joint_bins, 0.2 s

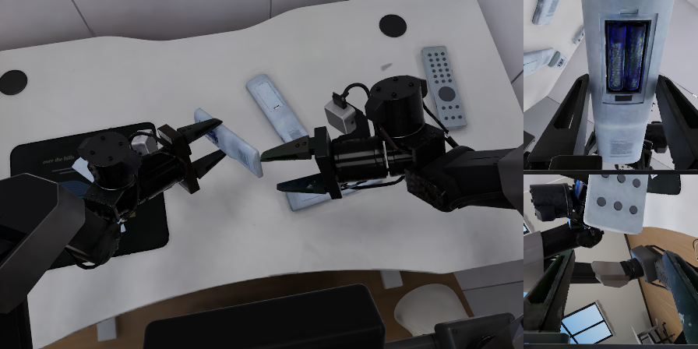R joints 24 104 -43 -28 52 72, 297 -55 199, 11 94 -33, -31 -28 -91, 69. L joints -27 127 -41 -74 -32 -109, 389 26 136, 46 -86 -23, 55 7 83, 49. Camera 102 -1 778, 32 -5 -95, -15 -99 0

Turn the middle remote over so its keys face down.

131 127 127 147 119 90 194 124 113 120 180 138 145 96
